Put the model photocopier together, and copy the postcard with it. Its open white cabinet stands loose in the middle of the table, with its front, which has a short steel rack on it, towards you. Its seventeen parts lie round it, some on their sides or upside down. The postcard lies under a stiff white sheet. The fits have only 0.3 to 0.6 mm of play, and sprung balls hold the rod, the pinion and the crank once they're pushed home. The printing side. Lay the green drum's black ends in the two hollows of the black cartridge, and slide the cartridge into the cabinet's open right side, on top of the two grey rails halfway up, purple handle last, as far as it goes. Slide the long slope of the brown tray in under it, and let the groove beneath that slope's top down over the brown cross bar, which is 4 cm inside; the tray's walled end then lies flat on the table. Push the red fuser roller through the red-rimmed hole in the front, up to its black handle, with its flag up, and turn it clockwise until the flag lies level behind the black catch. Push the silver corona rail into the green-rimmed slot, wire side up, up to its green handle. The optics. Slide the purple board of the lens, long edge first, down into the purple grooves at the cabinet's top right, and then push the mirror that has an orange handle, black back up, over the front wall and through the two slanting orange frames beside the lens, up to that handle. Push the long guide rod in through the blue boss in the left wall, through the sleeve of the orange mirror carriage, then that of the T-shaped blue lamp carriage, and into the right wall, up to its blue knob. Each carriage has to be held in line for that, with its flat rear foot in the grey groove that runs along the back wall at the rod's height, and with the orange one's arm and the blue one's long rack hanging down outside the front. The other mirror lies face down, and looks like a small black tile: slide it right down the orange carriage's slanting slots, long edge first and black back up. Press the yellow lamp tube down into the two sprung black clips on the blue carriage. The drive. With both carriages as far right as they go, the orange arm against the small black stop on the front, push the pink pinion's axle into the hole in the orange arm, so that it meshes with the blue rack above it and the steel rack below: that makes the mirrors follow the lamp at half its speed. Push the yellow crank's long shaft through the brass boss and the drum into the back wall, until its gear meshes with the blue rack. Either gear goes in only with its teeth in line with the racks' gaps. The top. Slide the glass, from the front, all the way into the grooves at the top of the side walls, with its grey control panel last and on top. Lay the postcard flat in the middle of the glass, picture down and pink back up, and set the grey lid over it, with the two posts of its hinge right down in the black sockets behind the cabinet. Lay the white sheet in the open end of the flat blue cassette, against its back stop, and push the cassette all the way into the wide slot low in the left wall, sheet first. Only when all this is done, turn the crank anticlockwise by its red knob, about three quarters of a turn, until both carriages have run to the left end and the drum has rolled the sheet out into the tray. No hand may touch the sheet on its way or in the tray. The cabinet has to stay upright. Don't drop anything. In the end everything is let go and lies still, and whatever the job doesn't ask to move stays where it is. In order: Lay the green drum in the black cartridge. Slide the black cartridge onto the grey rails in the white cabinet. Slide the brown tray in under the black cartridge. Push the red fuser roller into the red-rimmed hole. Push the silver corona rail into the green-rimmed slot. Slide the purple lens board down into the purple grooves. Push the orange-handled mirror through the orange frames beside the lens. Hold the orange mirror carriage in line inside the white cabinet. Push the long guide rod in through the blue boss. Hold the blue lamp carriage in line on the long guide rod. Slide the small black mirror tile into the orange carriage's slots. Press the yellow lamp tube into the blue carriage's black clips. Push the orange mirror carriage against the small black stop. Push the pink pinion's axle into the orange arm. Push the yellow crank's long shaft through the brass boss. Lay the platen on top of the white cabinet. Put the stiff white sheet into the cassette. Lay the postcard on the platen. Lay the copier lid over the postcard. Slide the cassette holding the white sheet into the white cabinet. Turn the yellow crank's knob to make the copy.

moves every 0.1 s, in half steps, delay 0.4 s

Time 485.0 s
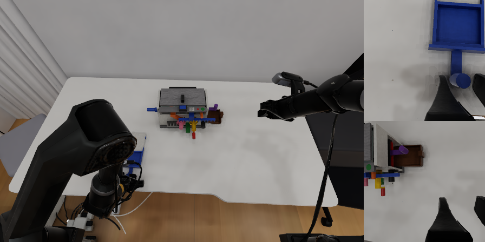C556 R568620336475589538597526502039 L448665297497586550600502504037

L498500498498500500464
L500500498500500500480
L500500498500500500486
L498500498500500500486
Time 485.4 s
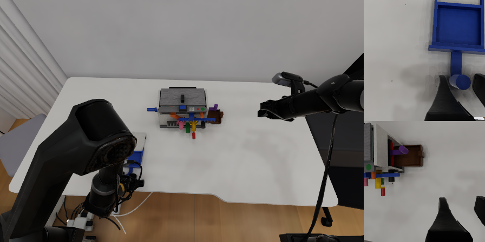C556 R568620336475589538597526502039 L448666297497586551600502504029

L498500498500500500486
hold
hold
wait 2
L502464502500500498490
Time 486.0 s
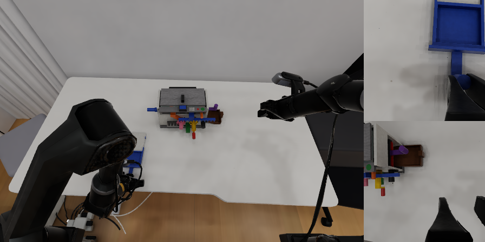C556 R568620336475589538597526502039 L448666297497586550600501504016

L506430504502500498490
L529406523511500485490
L546398540519500477490
L561394553525500469490
L565390559528502467490
L561390567527504471490
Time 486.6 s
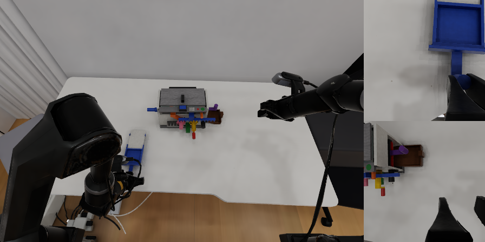C556 R568620336475589538597526502039 L450657298500585552600498505016

L560388573527506475490
L558392587523510485490
L557396595520516495490
L545416594514522507490
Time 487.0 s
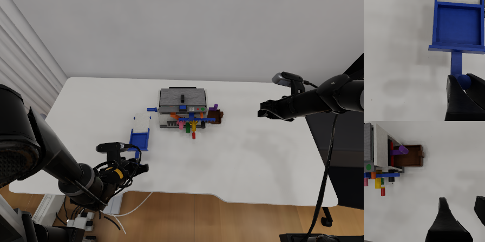C556 R568620336475589538597526502039 L459641307514576563598479503016

L532432589511524514490
L524444583507524518490
L519458555507518514490
L513458557507522516490
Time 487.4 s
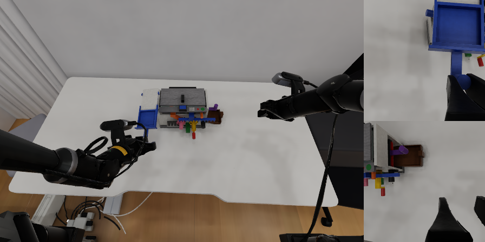C556 R568620336475589538597526502039 L467628319522569569596474496016

L507456570505524518490
L503456572505524518490
L500456574507528520490
L494460574505532522490
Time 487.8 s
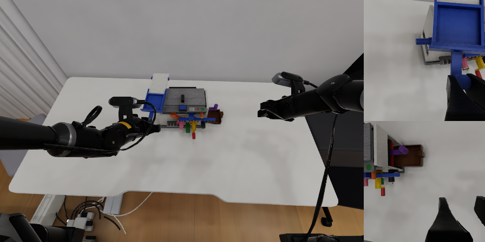C556 R568620336475589538597526502039 L470622331523570568597482485016

L495466562505528520490
L487460563507532522490
L481456567507534524490
L487460555507530518490
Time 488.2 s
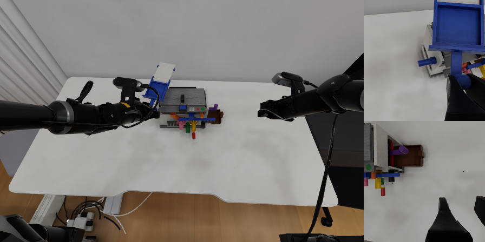C556 R568620336475589538597526502039 L469616344525572565595493471016

L479456555509530518490
L473450557511532520490
L480454547509528516490
L470448549511530518490
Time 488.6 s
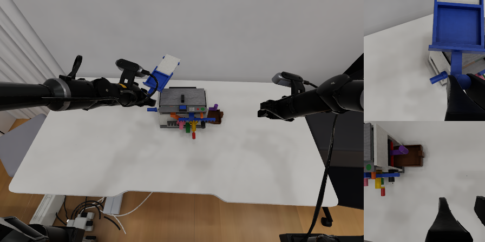C556 R568620336475589538597526502039 L466613353527573562590503457016

L461444554511536520490
L451440554513542523490
L444438551515542523490
L464450534511530516490
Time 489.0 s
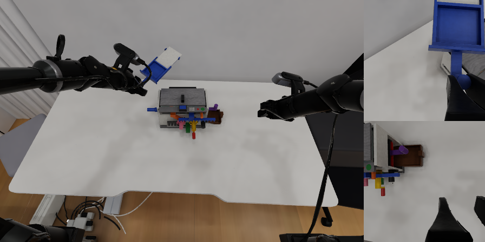C556 R568620336475589538597526502039 L461608362529574560582513445016

L463452528511532516490
L455452528511534518490
L467458520511530516490
L453460520511530518490
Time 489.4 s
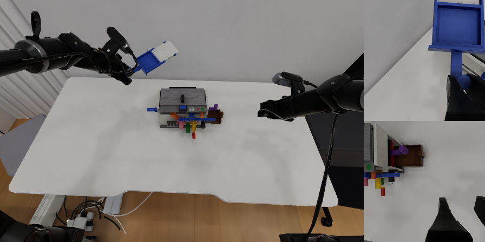C556 R568620336475589538597526502039 L452601371532575558567526430016

L443462521511536520490
L433476519507542522490
L423492516505544522490
L448496508503534514490
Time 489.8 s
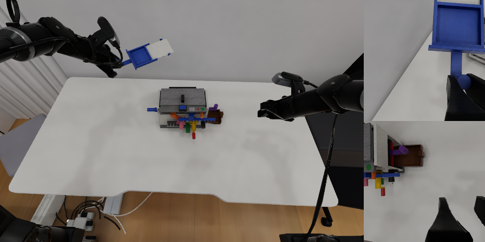C556 R568620336475589538597526502039 L444597375534576556553534422016

L460516502498530510490
L464532500494526506490
L464546500490528506490
L476528499494520504490
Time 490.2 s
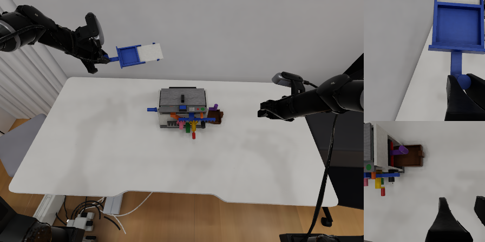C556 R568620336475589538597526502039 L432597379536578551533541415016

L482532495492516500490
L488540495492514498490
L488554493488516497490
L492538492492512496490
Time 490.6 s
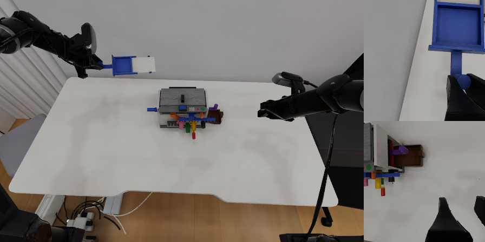C556 R568620336475589538597526502039 L425605379538582542520538409016

L494538490492510496490
L497544488490510494490
L499556486488510495490
L502538490490510494490
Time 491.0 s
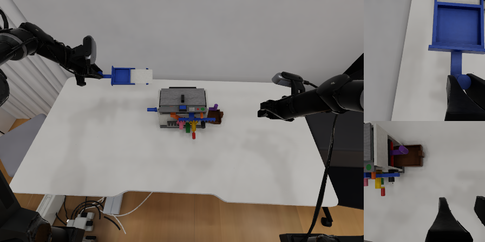C556 R568620336475589538597526502039 L421618378541585533514530405016

L503540488490508494490
L503544486490508492490
L503556480486508493490
L505538484490506494490
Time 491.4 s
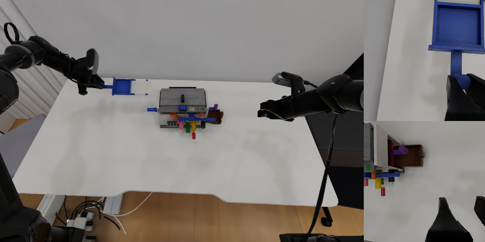C556 R568620336475589538597526502039 L420628376543587526512523403016

L507536482490506492490
L509536482490506492490
L509538482490506492490
L509534482490504492490
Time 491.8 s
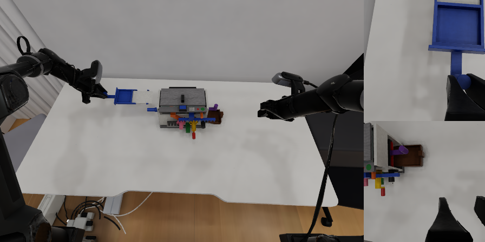C556 R568620336475589538597526502039 L420639373545588518511514402016

L509518488494504494490
L514506493498504494490
L518500497498504494490
L520500497500504496490
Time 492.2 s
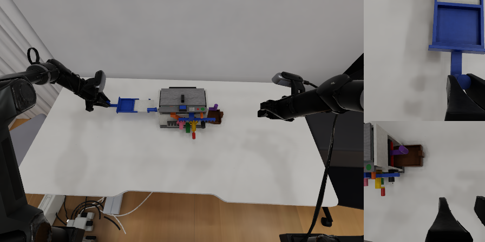C556 R568620336475589538597526502039 L420650369547588510511506401016

L520498497500504496490
L520498499500504496490
L524498499500504494490
L526500499500504494490
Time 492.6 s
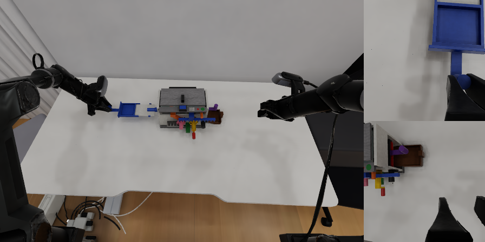C556 R568620336475589538597526502039 L421653367547588508511503401016

L524498501
L520492503
L516488503
L514486503
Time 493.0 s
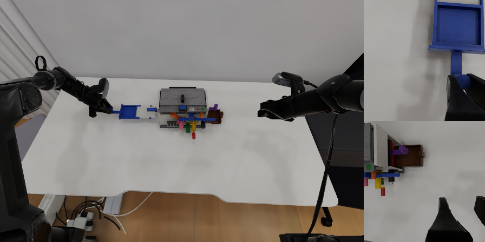C556 R568620336475589538597526502039 L422655366548588506511501401016

L514486503
L514486503
L512488503
L510490502
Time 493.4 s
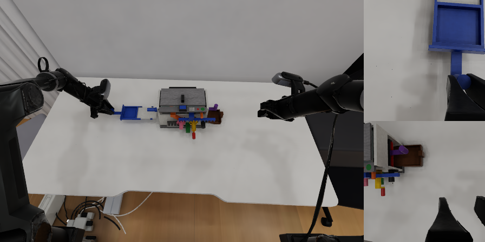C556 R568620336475589538597526502039 L422656366548587506511501401016

L506490500
L502492500
L500492500
L500494500
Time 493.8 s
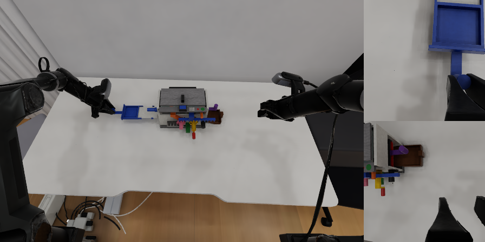C556 R568620336475589538597526502039 L424656366549587506511501401016

L500494500
L500496502
hold
hold
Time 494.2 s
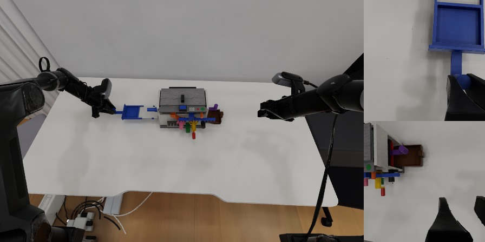C556 R568620336475589538597526502039 L424656366550586506510501400016

hold
R474514497502502496500
R448528494504506494500
R432538491504508494500
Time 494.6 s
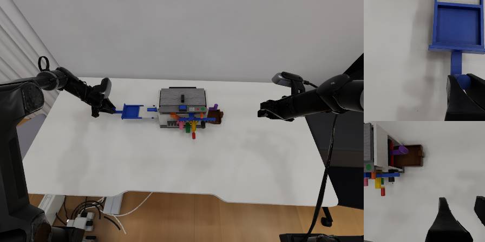C556 R568620336475589538597526502039 L424655366550586506510501400016

R430542491506510494500
R430544493510510494500
R432544493510508494500
R432542493512508493500
R430542493514508495500
